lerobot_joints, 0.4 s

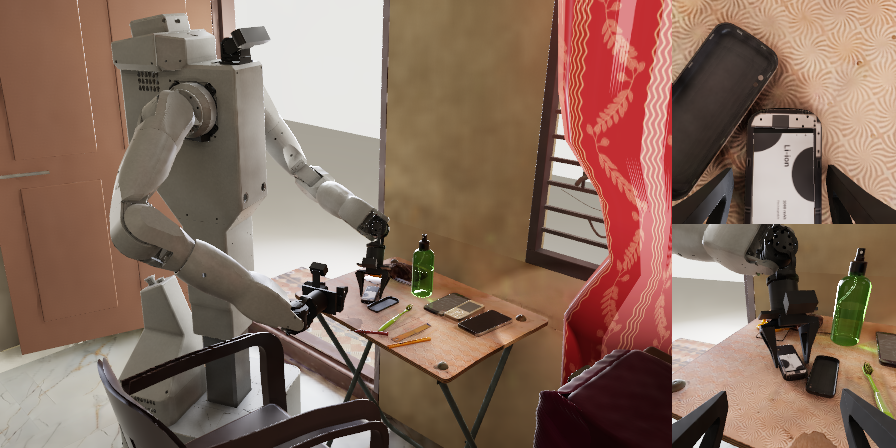R joints -36 -62 79 88 -61 36 48, 468 -171 123, 12 99 -3, 99 -12 1, 69. L joints 21 32 -46 -91 -12 35 58, 509 42 14, 6 -49 -87, -99 -12 0, 57. Camera 1027 -1642 889, -33 88 -34, 94 35 0
{"right_j1.pos": -36.1, "right_j2.pos": -62.1, "right_j3.pos": 78.9, "right_j4.pos": 88.1, "right_j5.pos": -61.0, "right_j6.pos": 35.8, "right_j7.pos": 48.2, "right_grip.pos": 77, "left_j1.pos": 20.9, "left_j2.pos": 31.6, "left_j3.pos": -46.4, "left_j4.pos": -91.0, "left_j5.pos": -11.6, "left_j6.pos": 34.6, "left_j7.pos": 58.0, "left_grip.pos": 63}

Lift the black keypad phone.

{"right_j1.pos": -36.1, "right_j2.pos": -62.1, "right_j3.pos": 78.9, "right_j4.pos": 88.1, "right_j5.pos": -61.0, "right_j6.pos": 35.8, "right_j7.pos": 48.2, "right_grip.pos": 77, "left_j1.pos": 20.9, "left_j2.pos": 31.4, "left_j3.pos": -46.4, "left_j4.pos": -90.4, "left_j5.pos": -11.6, "left_j6.pos": 34.2, "left_j7.pos": 57.9, "left_grip.pos": 40}
